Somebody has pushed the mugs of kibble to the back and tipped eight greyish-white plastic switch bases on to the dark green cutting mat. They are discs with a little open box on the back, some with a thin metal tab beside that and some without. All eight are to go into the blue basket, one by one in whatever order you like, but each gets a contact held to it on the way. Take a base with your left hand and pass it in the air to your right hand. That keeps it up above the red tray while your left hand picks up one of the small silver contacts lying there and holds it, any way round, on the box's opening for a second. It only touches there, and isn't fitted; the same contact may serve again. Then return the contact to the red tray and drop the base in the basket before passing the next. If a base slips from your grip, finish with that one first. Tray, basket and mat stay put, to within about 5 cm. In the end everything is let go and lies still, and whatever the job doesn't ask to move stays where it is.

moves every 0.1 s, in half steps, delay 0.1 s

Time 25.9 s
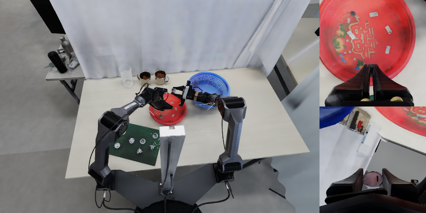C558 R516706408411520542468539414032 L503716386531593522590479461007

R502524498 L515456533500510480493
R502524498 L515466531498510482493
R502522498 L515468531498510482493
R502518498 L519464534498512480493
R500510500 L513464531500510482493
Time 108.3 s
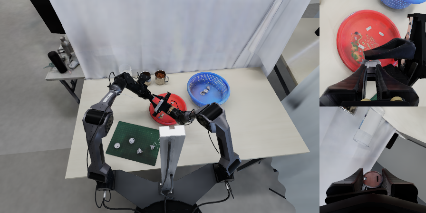C558 R484704394425506565445548432032 L485702392554583513563470429016

R502500500500500500468
L500500500500500500514
L498500500500500500513
L498500500500500500510
hold
R520496506496500502490 L486482497
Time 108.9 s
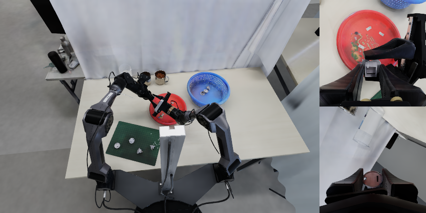C558 R484704394425506565445547432032 L485702392554583513563470429027

R539492511492498503490 L475464492
R563484517485496507490 L479472490500498504500
R577476521483496509490 L485490491499494508500
R581472521483494511490 L491510493499494512500
R553478511489494507490 L493516493499496512500
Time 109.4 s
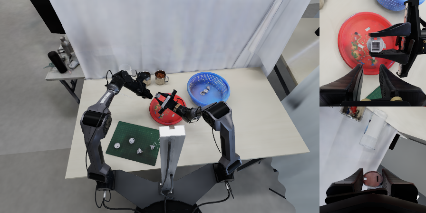C558 R496702398424509565442537427032 L483697390553584514565471430027

R553480509487494507490 L509542491499494516500
R561478511485494507490 L521564492498490522500
R575474514483494509490 L533580491498488526500
R555480511488496505490 L521564494498492520500
R555482509487494507490 L520572496498492520500
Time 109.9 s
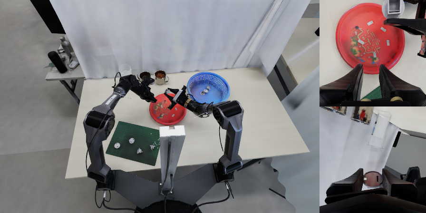C558 R508698402422511562442527423032 L488704388544589515570477432027

R561480511485494507490 L523578494498490522500
R575474516485494509490 L529590492498488526500
R553472515491496507490 L521572494498492520500
R537472509496496506490 L519570494498492520500
R524474504497494506490 L516568495500490520500
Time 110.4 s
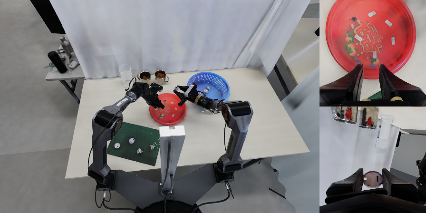C558 R522697405421515560442514420032 L494717385530594516576486437027

R522474504499494506490 L518568496500490522500
R522474504500496504490 L518562496500492520500
R516476503 L512550499501494516500
R508478501 L510538505503496512500
R502482500506496503490 L509530507503496508500
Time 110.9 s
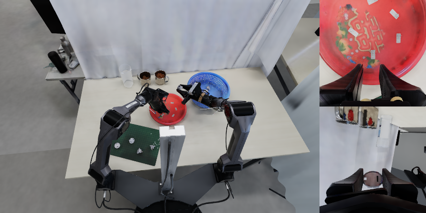C558 R525696406420515558443510418032 L498727383518597515581494441027

R500482498506498503490 L507526507503498508500
R498482498506498503490 L507526507503498508500
R498484500 L505524506503498508500
R498484500 L505524506503498508500
R500486500 L506524504501498508500
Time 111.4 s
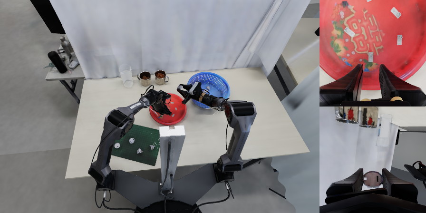C558 R525695406420514558443510418032 L501730383514598516582497443027

R500488500 L501520506501500506500
R500494500 L498516504
L496512504
L496510504
L496510504
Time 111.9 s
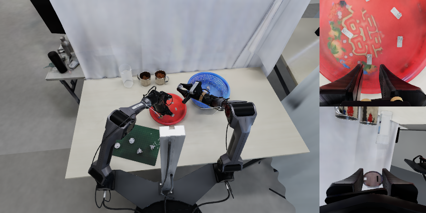C558 R525693406419513557444511418032 L501732383513598516582498443027

L496510504
L496508504
L498506504
hold
hold
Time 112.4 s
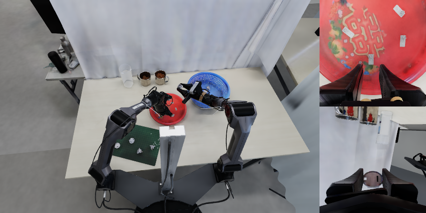C558 R525693406419513557444511418032 L501733383511598516582500443027

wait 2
L504514504
L505530508
L507538511
L505538508
L505528506
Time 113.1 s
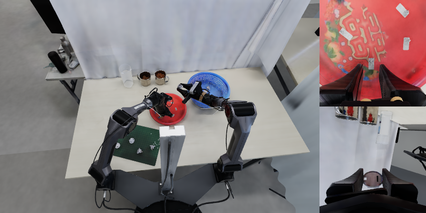C558 R525693406419513557444511418032 L501738384511598516582500443027

L503518506
L504508504
L502502504
hold
L502500502
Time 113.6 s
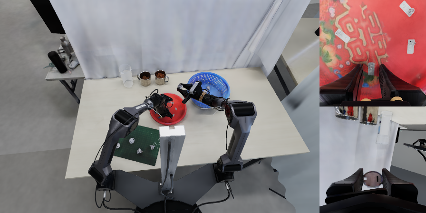C558 R525693406419513557444511418032 L502741385511598517582500443027

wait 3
L500502500
L500502500502500498472
L498502500500500498472
L498482498500500500486
L495462494498500500493
L488434501499500494493
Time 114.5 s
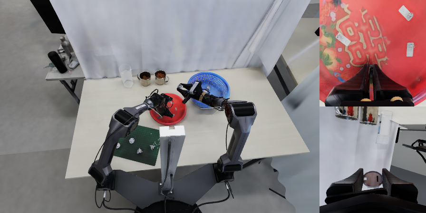C558 R525693406419513557444511418032 L502740385512598518582500443007

L483412509499500486493
L487424511499500484493
R490506499 L480424518500498478493
R480514498 L478422520498500474493
R472520498 L476414520499500470493
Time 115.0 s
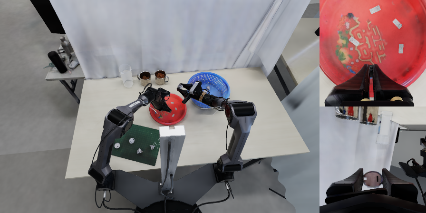C558 R525693406419513557444512418032 L500726388523596518582491443007

R478520498 L481436512498500478493
R464532497 L483432515500500478493
R448544494 L483426517498502474493
R432554492 L482412519499502468493
R433556490 L484414523501500468493
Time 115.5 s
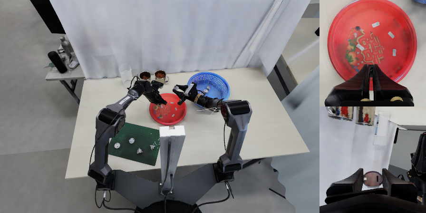C558 R516698405419512557444513418032 L496713393539591517579477444007

R442552493 L488428521500500472493
R452544496 L495444516500502476493
R460536499 L499456510500504480493
R466528499 L499464506499504484493
R476520500 L500474504499502488493
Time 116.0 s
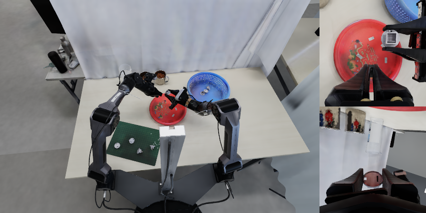C558 R507706404419513557444512418032 L494703397551584519576466444007

R480516498 L502484502497502492493
R482516498 L502490502497502494493
R482518498 L504494500499502494493
R482518498 L504496500499502494493
R482516498 L504496500499502494493
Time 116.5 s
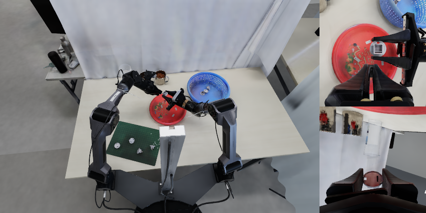C558 R503709403419513557444512418032 L495701398555582519574463444007

R482514498 L502498502
R486512499
R492510497 L500496502
R496508498 L500494500
R496506498 L500494500
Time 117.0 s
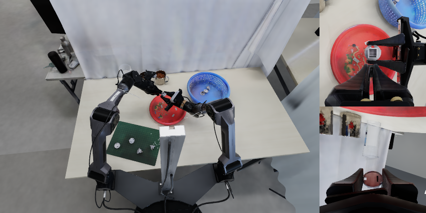C558 R501710403419513557444512418032 L495701399556581518574462444007

R496506498
R496506498
R496506498
R498504498
hold
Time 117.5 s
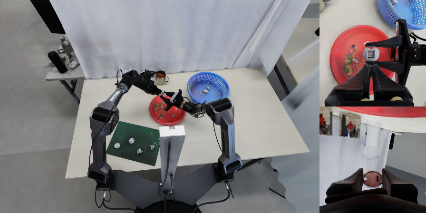C558 R501710403419513558444512418032 L495700398557580518573461444007

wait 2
L509510507
L517516511498498498493
L521522514
L517516509
L517512509
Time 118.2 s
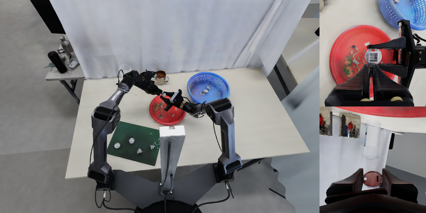C558 R501710403419513558443512418032 L496704400557581516573460444007

L519508508
L521508510
L519508508
L519508508
L517508508
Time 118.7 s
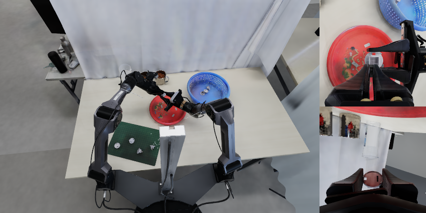C558 R501710403419513558443511418032 L498706401557581516573460444007

L515506507
L514504505
L512502503
L512502503
L512502501
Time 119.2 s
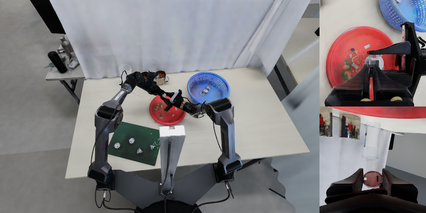C558 R501711403419514558443511418032 L499707402557580517573460444007

L510502501
L508504501
L506504499
L504504498
L502504496
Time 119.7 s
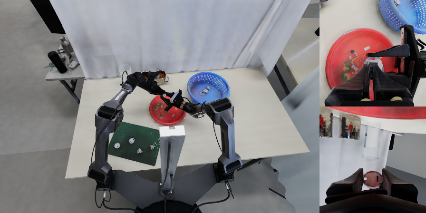C558 R501711403420514558443511418032 L500706402557580518573461445007

R498496502 L502504496
R498496500 L502504496
L502504496
L500504496
L500504496
L500504498
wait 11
R519490508496504500490 L490490495
R539484515492510497490 L481478492
R566478526488516495490 L483490487497500506493
R585474533484522495490 L483504483499500514493
R595480536480524494490 L486518481500500518493
R574500526481520492490 L487510487503500516493
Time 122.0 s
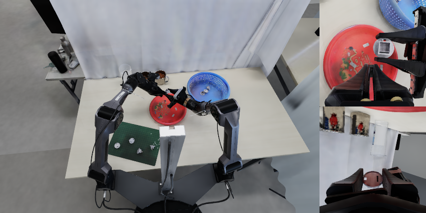C558 R508704407424516563438510422032 L500708399555582515574461445007

R578520523477520488490 L491514487506500519493
R586526523473522488490 L493520489510498523493
R598522526471524487490 L495534486512498529493
R582524523477522490490 L494518496512496521493
R582526523477522488490 L496520498512496521493
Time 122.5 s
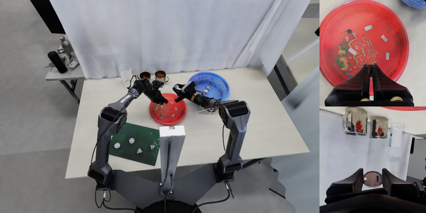C558 R524701412433525570429504430032 L501720391539591511578473444007

R588524528477524488490 L496526498512496523493
R600520533475526488490 L499538492512498529493
R584520527479522490490 L496528498510498523493
R584522525479524490490 L496534500510498521493
R592526528477524490490 L496540502510498519493
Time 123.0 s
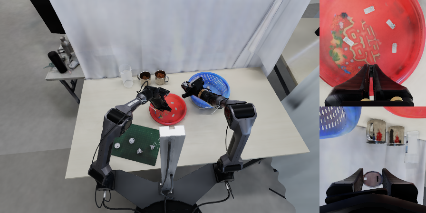C558 R536701417442535574422502438032 L502729386524596512581487443007

R606528533475528488490 L498550500510498523493
R588526526481524490490 L498534504511498517493
R588528524481524490490 L497518512511498509493
R594530526479526490490 L494504520512498503493
R608534531477530490490 L496500524510498501493
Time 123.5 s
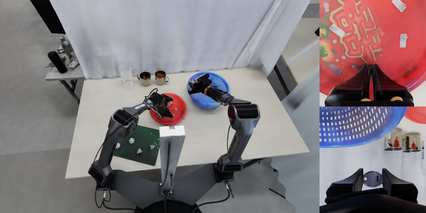C558 R549701422453544576415499447032 L503739382512598513582497442007

R590536524479526490490 L496494522510498501493
R586552521481524490490 L496492522508498499493
R588568522479526490490 L496490524510498499493
R598578524479528488490 L496492522508498499493
R583566517481524490490 L496492522508498499493
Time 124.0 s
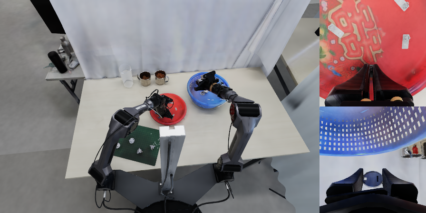C558 R562707427463553577410499457032 L503741382512598514582498443007

R575574514485522491490 L496492522508500499493
R569580514485520493490 L496492520508500499493
R569586514487520493490 L494494520508500499493
R567580512487520493490 L494494520508500499493
R558572507489516493490 L494494520506500499493
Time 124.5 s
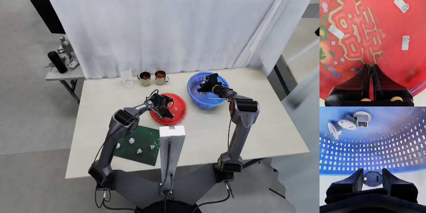C558 R570718430470558576407498464032 L503741383512598515582498443007

R550562504491514493490 L493494515
R544556500493512493490 L493494511
R540550499493512493490 L495494510
R538546497492510495490 L495496508
R534544497492510495490 L497496506
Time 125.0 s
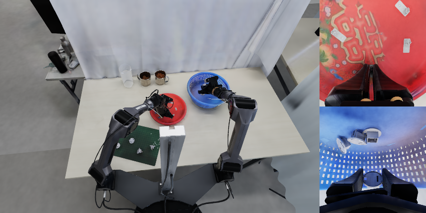C558 R573724432473559576406499467032 L503741384512598516582499443007

R534544497492510495490 L500496504
R532542497492510497490 L502496502
R531538495492510497490 L502496500
R529532494492508497490 L502496500502500500518
R529526494492508497490 L502496500502500500518
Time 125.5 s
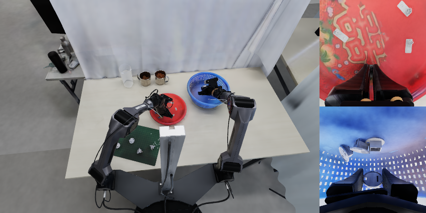C558 R574728432474560576405499468032 L502741384512598516582499443011

R527524494492508497518 L502496500500500500513
R527526494492508497518
R527526492492506497515
R525524492494506497500
R519516494494504497500
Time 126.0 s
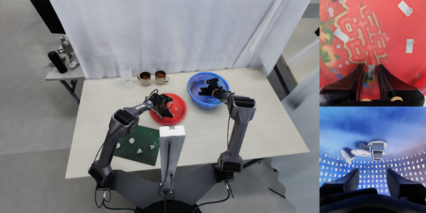C558 R576730432476561575405499470048 L502741384512598516582500442024

R508510495
R502506496
hold
hold
hold
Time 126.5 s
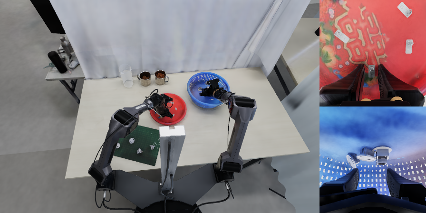C558 R577731431477563575404500471048 L502740384512598516582500442024

hold
R500470500506500499500 L500472500
R498438498512500499500 L498446500
R483408492518494496500 L481426484500492500500
R467390487525488492500 L464420471498484500500
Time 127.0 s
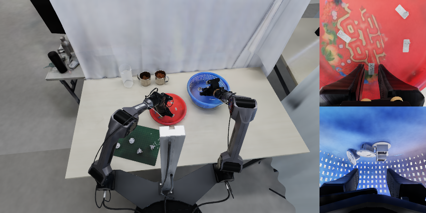C558 R577725431477560577404501471048 L502734384512598516582500443024

R447402481527482490466 L444448455496476500526
R430420478525478490466 L430478446492470501526
R424436477523476490479 L425500443490470503513
R420450477521474490500 L426508446492468501500
R420458475521472490500 L428510448496468502500
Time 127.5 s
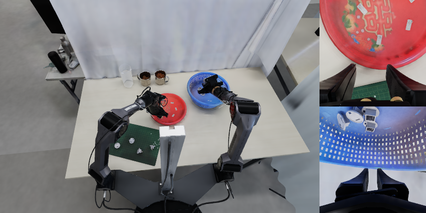C558 R567711427472551581409513460015 L490726373508599513591498459049

R420464475521474490500 L432512450496468500500
R418470473521474490500 L432512450496470502500
R416472473523474488500 L430512450496470500500
R418474473523474488500 L430512450496470500500
R418474473523474488500 L430512450496468500500
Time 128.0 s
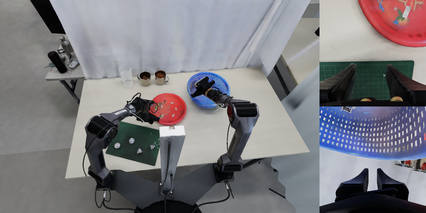C558 R553708422462546580418525448015 L477727363505599510597498477049

R420474473523476488500 L430512448496468502500
R422474473523476490500 L432512448496468502500
R422474473525478490500 L430512446496470502500
R422474473525478490500 L428512446496470502500
R422474473525478488500 L430514446494470501500
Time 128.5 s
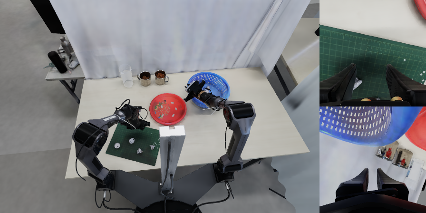C558 R536706417452539578432540438015 L462728351502600507600498500049

R424474473527478488500 L428514446494470501500
R424474473527480488500 L428514446494470499500
R426476474527480490500 L430512444496470500500
R430478474525482490500 L436512446496470500500
R438482477523486492500 L446512451496472500500
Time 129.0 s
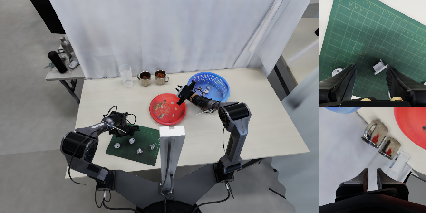C558 R522703412444532576446556437015 L447729340499600503598500520049

R448488479519488494500 L453510458496476500500
R457490484517490493500 L463510465496480500500
R465492487514492495500 L468508471496484500500
R475492490510496499500 L480508478496488500500
R479492492508496499500 L484508479498490500500
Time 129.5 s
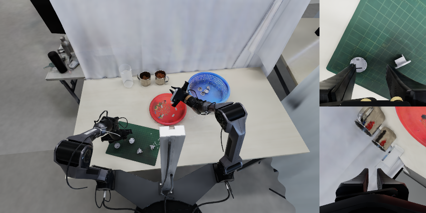C558 R514702409440528575454564439015 L439730335499600501595501532049

R482492494508496501500 L486508479496492500500
R483492492508496501500 L484508479496492500500
R480492494508496501500 L486508479496492500500
R481490492508496501500 L486508477496492500500
R480490494508496499500 L486508477496492500500
